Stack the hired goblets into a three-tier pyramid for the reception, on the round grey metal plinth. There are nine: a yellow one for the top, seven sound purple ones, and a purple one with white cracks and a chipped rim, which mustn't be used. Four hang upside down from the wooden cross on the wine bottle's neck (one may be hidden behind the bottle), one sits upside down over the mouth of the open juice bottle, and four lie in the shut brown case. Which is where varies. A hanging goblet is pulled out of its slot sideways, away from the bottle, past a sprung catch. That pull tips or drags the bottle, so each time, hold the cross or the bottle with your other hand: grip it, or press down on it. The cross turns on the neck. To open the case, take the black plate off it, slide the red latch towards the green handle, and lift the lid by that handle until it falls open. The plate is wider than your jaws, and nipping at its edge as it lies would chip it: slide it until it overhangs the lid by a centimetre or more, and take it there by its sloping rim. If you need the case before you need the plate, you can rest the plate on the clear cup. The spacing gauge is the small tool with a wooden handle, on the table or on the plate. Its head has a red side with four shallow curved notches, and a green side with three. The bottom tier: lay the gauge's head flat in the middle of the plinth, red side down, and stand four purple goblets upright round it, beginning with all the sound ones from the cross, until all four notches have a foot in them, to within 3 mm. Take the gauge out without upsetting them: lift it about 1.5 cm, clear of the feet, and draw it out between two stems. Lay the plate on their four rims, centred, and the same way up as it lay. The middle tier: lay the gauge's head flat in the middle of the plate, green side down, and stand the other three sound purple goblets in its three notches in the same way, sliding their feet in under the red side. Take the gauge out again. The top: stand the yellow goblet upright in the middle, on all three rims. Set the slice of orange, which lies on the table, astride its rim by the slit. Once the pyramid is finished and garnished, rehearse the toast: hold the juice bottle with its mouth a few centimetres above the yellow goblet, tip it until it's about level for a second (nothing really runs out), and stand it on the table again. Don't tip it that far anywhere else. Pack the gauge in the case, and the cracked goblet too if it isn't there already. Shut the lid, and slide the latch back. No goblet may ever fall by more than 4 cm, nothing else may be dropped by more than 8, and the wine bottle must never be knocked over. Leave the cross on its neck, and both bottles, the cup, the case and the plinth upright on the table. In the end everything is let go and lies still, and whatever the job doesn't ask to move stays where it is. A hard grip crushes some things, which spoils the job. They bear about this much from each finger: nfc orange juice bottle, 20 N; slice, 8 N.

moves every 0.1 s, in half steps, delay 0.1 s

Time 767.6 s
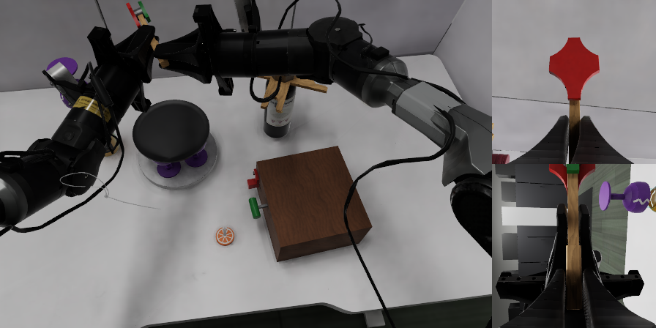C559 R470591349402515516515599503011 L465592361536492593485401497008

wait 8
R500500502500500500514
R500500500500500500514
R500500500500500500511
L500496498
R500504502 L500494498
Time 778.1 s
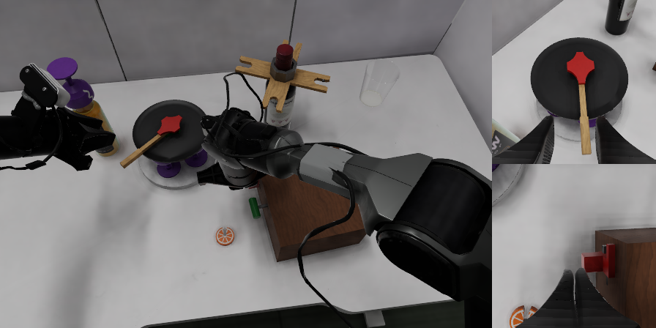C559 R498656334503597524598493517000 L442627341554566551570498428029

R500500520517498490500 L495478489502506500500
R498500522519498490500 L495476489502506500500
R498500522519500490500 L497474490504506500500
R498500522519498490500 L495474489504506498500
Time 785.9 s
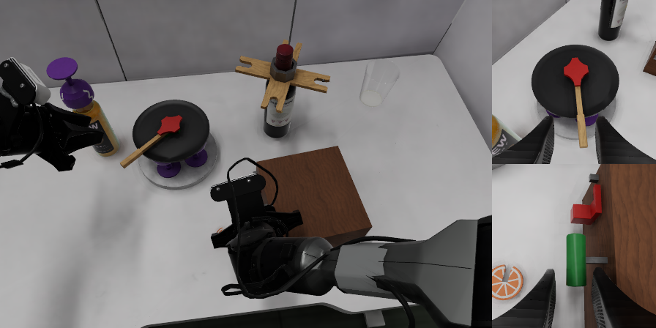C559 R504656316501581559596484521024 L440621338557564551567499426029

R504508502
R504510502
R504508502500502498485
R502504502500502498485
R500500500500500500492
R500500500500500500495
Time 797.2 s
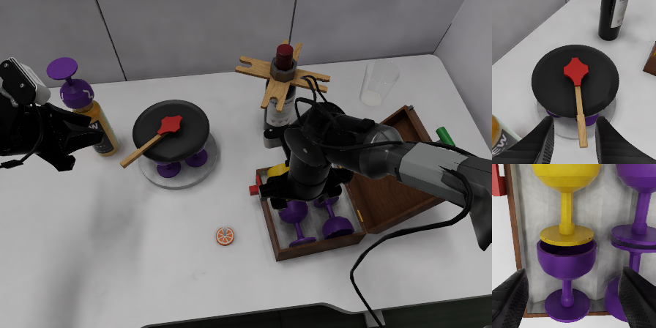C559 R523651320500600506598499520064 L440621338557564551567499425029

R490508497
R492508497
R494504497
hold
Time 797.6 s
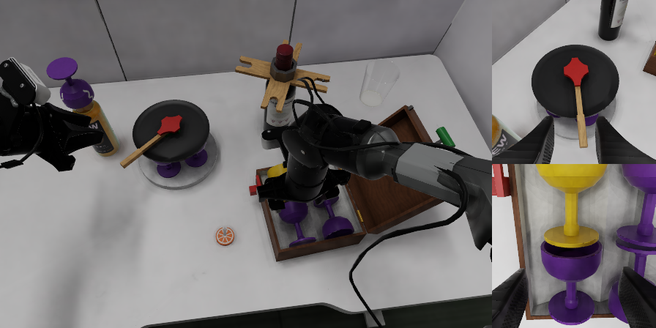C559 R522652320499600505598499520064 L440621338557564551567499425029

hold
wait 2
R502518502
R504532504498500498500
R504532504
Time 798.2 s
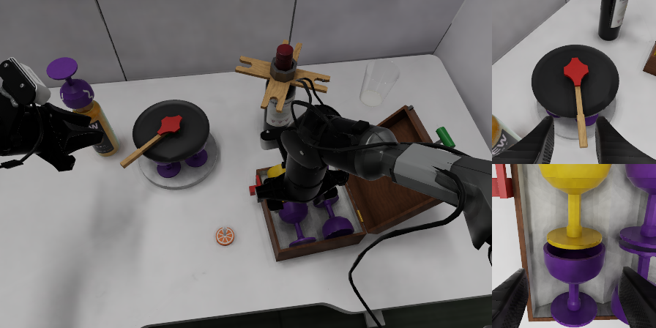C559 R521653320499600506598500520064 L440621338557564551567499425029

R506534501
R508532499
R508530499
R508522499
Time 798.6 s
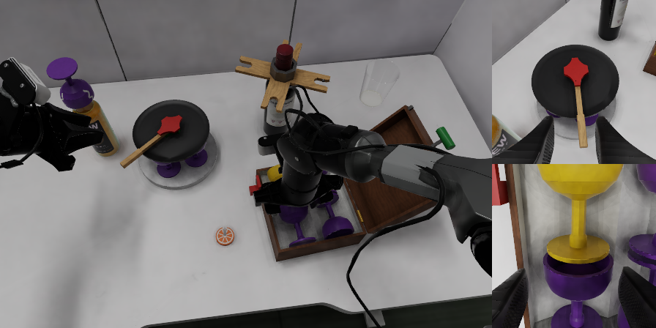C559 R521658320499600505598500520064 L440621338557564551567499425029

R508518499
R508520499
R508522499
R508522499
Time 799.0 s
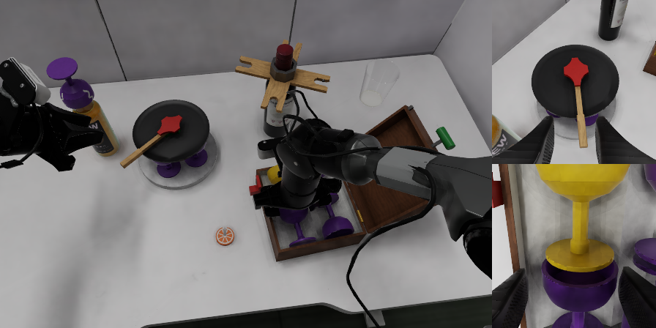C559 R521660320499600505598500520064 L440621338557564551567499425029

R508522499
R508516499
R508510499
R506506499
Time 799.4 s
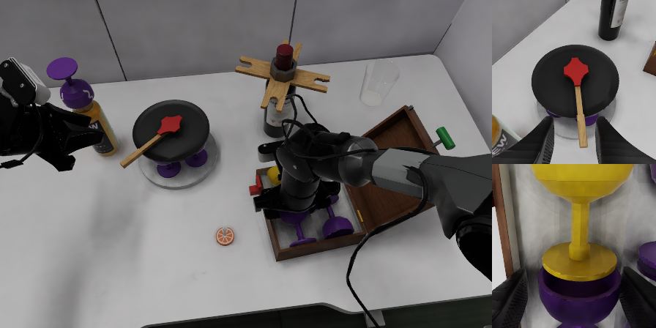C559 R521663320499600505598500520064 L440621338557564551567499425029

R506506499
R506504499
R506502499
R504500500500500498481
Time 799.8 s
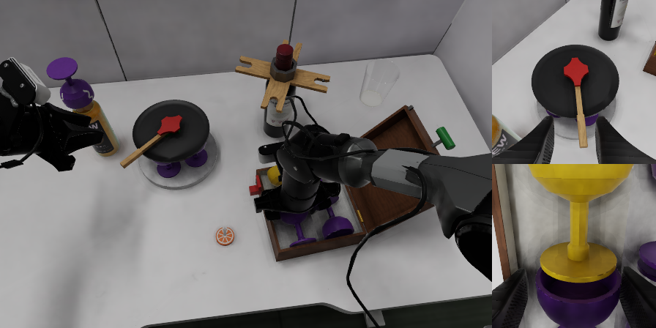C559 R521663320499600504598500520064 L440621338557564551567499425029

R504500500500500498481
R502498500500500498489
R502498500500498500490
R502498500500498500490
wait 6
R500486502
R500472502
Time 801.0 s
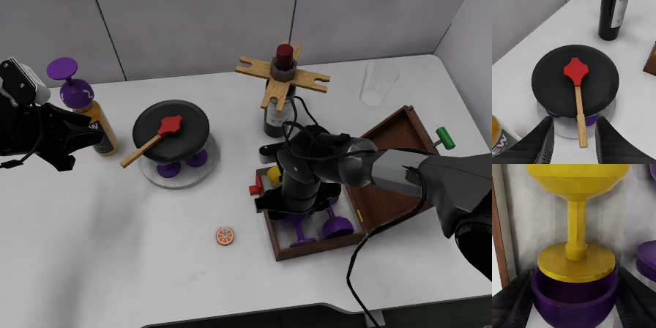C559 R521663320500600504598499520056 L440621338557564551567499425029

R498450504
R495432506
R493416507
R493408507
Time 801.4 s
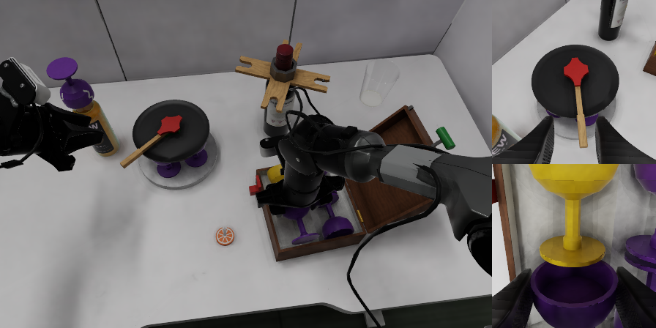C559 R522657321500600504598499521056 L440621338557564551567499425029

R474422516509496511490
R457440526516490520490
R439458535526484526490
R424466541531482533490
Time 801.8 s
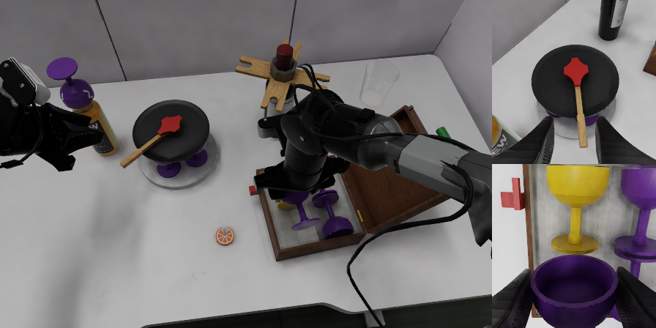C559 R520647324497600509597501524056 L440621338557564551567499425029

R413466546535480537490
R412466544537480537490
R412466542537480535490
R412464542537482535490
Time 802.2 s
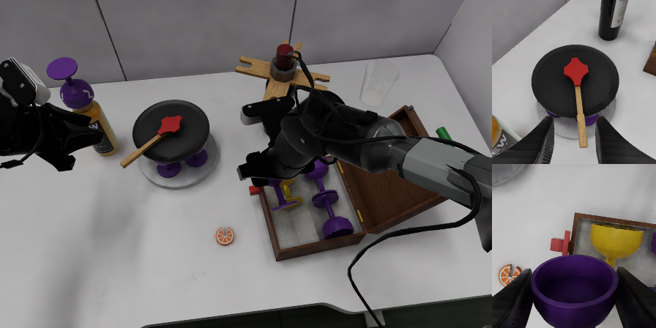C559 R510644330481595523593511534056 L440621338557564551567499425029

R410460544537482535490
R408458544537482535490
R408456544539484534490
R408458542539484532490
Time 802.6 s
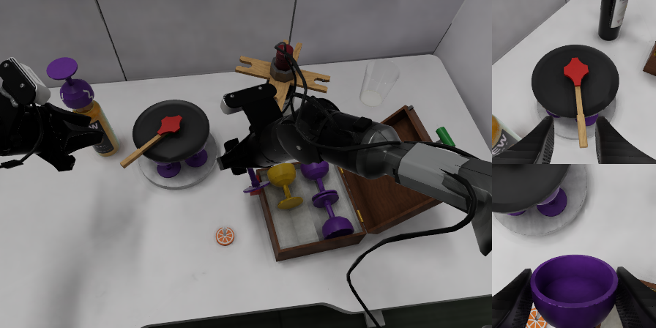C559 R497638339460583540586518548056 L440621338557564551567499425029

R410456540539486532490
R410456540541486532490
R410452542541486532490
R410448542543486532490
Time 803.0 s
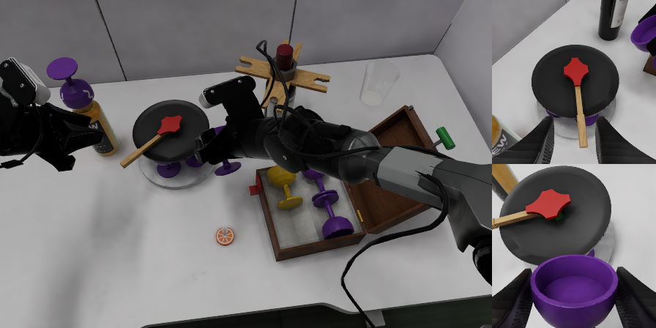C559 R484634345446567551579519559056 L440621338557564551567499425029

R410444542545488532490
R410442540545490532490
R410442540547492532490
R412444540547494532490
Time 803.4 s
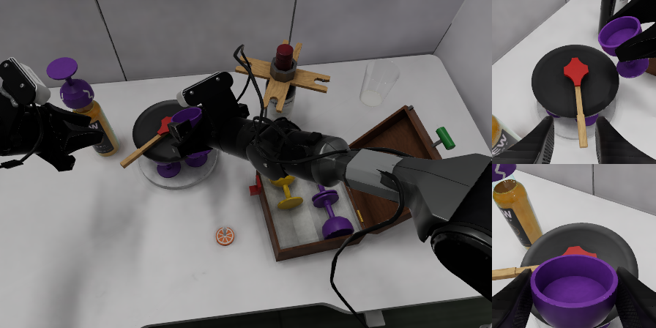C559 R472630352434547559571514569056 L440621338557564551567499425029

R410450540547496532490
R410456540547496532490
R414466536543498530490
R425474529538500528490
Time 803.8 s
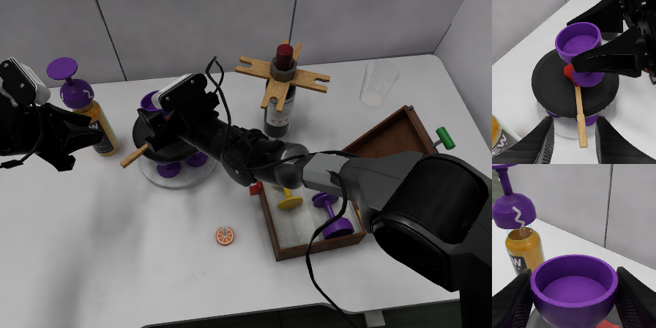C559 R458628359427523565567506574056 L440621338557564551567499425029

R438476522532500523490
R459474512520500518490
R471482507515500515490
R477486506513500513490
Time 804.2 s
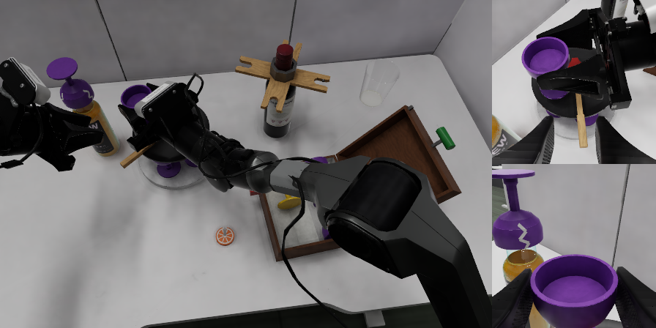C559 R450629363425509566566500575056 L440621338557564551567499425029

R478490504511500513490
R484494501509500511490
R488492499507500511490
R492488497505500511490
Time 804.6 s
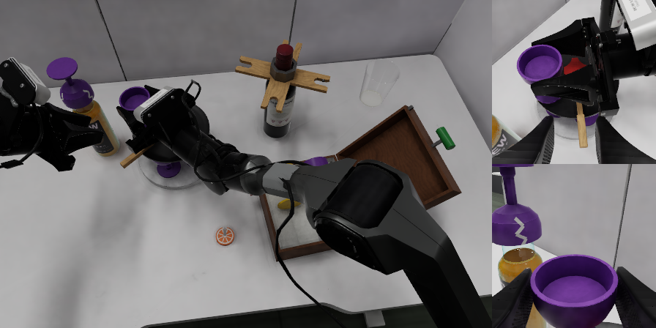C559 R448632364425505566567499575056 L440621338557564551567499425029

R494486497505500511490
R496488498505500511490
R496488498503500508490
R494488497503500508490
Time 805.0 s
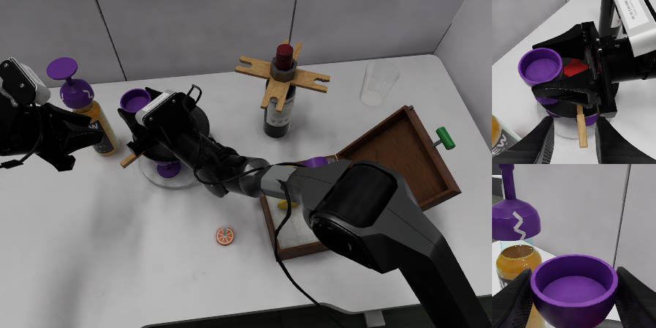C559 R448634364426504567567499574056 L440621338557564551567499425029

R492486495503500506490
R492486495503500506490
R494486495501500506490
R494486497501500506490
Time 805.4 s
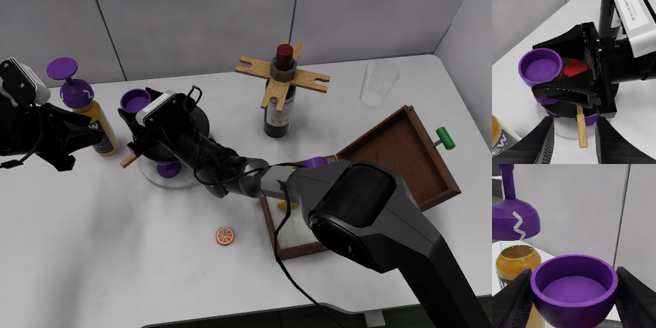C559 R448634364426503567567499574056 L440621338557564551567499425029

R494486497501500506490
R496488498501500506490
R496488498
R498490500
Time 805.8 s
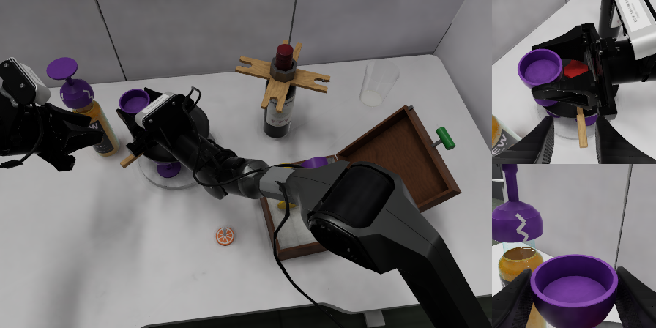C559 R448633364425501567567499575056 L440621338557564551567499425029

R500494502
hold
hold
hold
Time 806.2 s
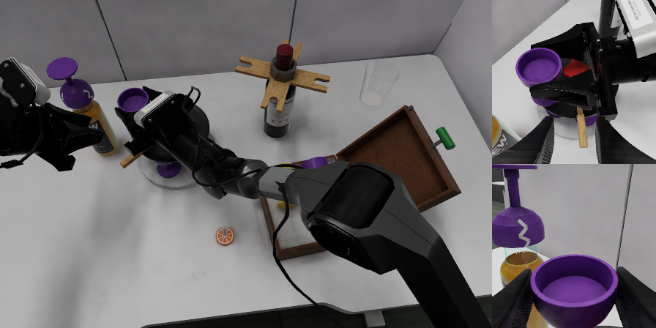C559 R447632364425500567567499575056 L440621338557564551567499425029

hold
R504500500
R508500501
R512502501498500502490
R512504499
R510504501
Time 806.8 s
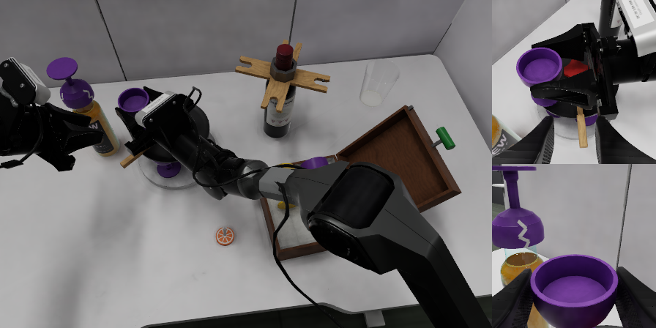C559 R448632364425500567567501575056 L440621338557564551567499425029

R508500501
R510496499
R512498497
R516500497
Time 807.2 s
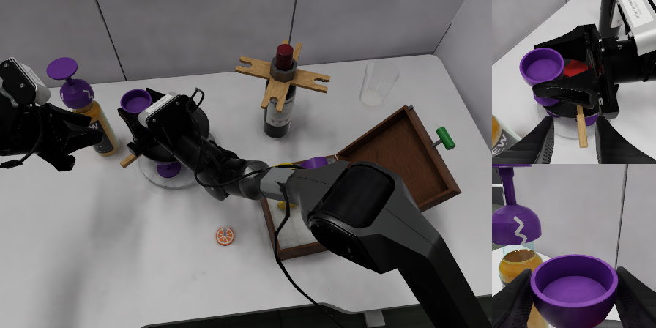C559 R449633364426500567567503574056 L440621338557564551567499425029

R516500497
R514502497
R514502497
R512502497
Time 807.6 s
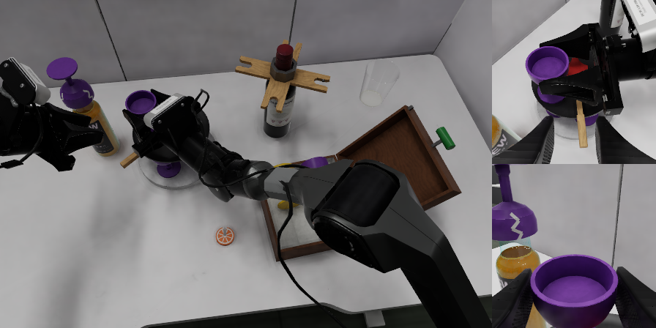C559 R451634364426500567567503574056 L440621338557564551567499425029

R512502497
R510500497
R506498497
R504498498
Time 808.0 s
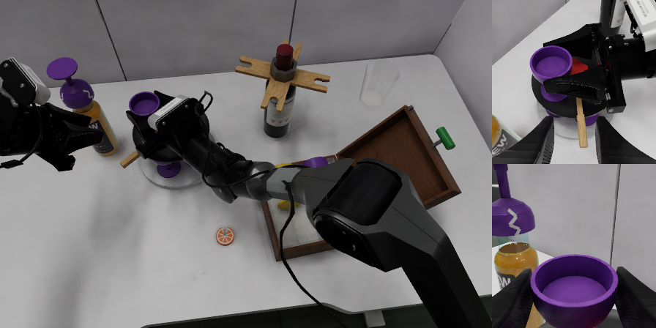C559 R452635363426500567567503574056 L440621338557564551567499425029

R504498498
R504498498
R504498498
hold
hold
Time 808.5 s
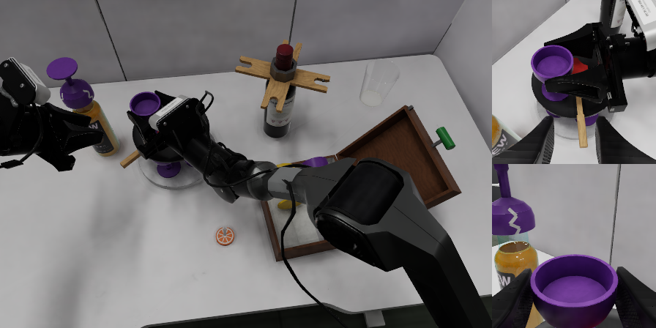C559 R452634363426500567567502574056 L440621338557564551567499425029

hold
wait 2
R502502500
R504502498
R506502499
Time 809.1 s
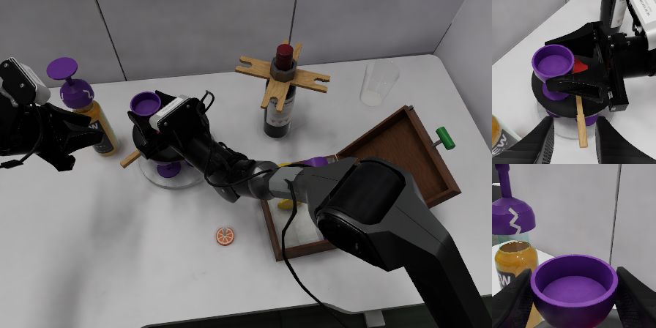C559 R453634363425500567567501575056 L440621338557564551567499425029

R506502499
R504504500
R502506500498500500490
R502506500
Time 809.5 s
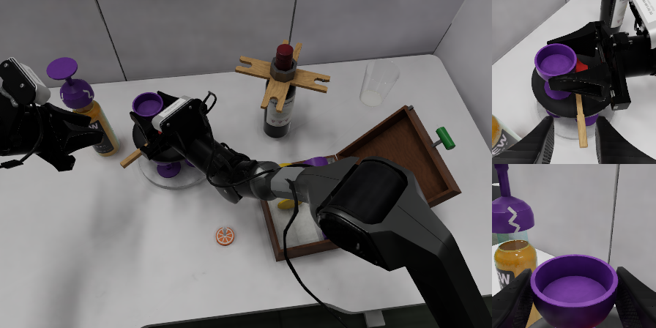C559 R454635363426500567567502574056 L440621338557564551567499425029

R500508500
R500508500
R500506500
R500506500
R500508500
R500506500
R500506500
R500506500
R500506500
R500506500
R500506500
R500504500
R500504500
R500504500
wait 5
R500504500500500498516
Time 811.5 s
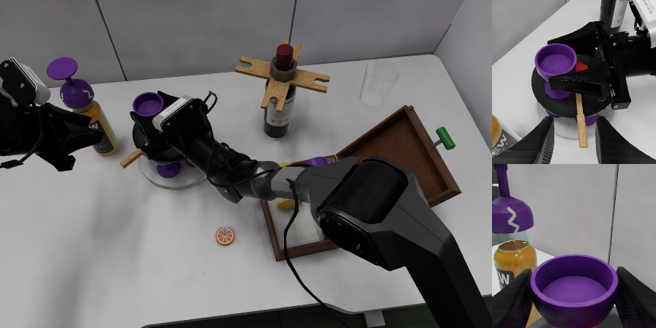C559 R454635363426500567567502574056 L440621338557564551567499425029

R500504500500500498516
R500502500500500498511
hold
hold
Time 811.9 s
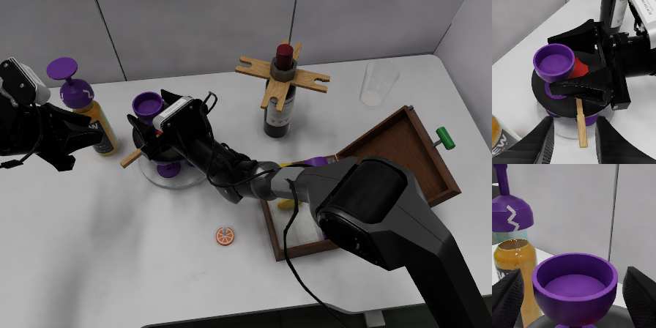C559 R454635363426501567567502574070 L440621338557564551567499425029

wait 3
R511500489
R522500480
R541500472494502495500
R553488469492504495500
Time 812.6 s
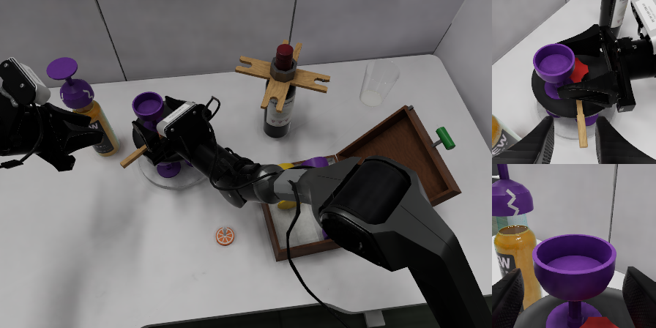C559 R456639361426505567567502574070 L440621338557564551567499425029

R564486476483506488500
R570492484476510482500
R574502487466512477494
R578510485460512474494
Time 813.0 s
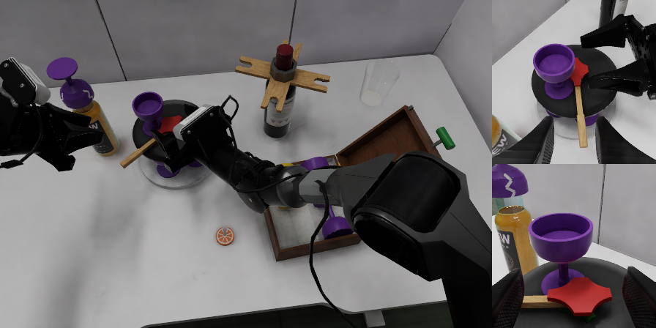C559 R465638356427515567568502573070 L440621338557564551567499425029

R580514483458512476500
R582516481458512478500
R582516479456514480500
R580516477455514482500
